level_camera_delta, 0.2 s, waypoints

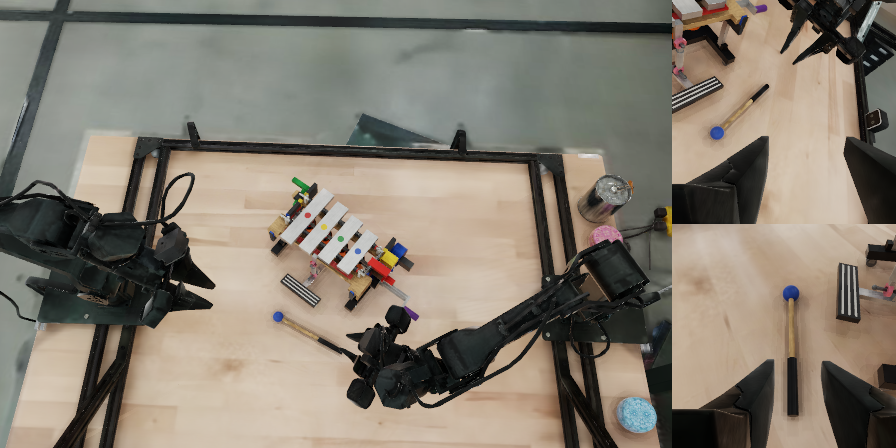R 42 968 202, -73 57 39, 47 1 88, 23. L -196 824 252, 78 57 -23, 7 -46 -88, 40. Camera 1070, 2 91 42, 100 -2 0

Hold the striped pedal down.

done
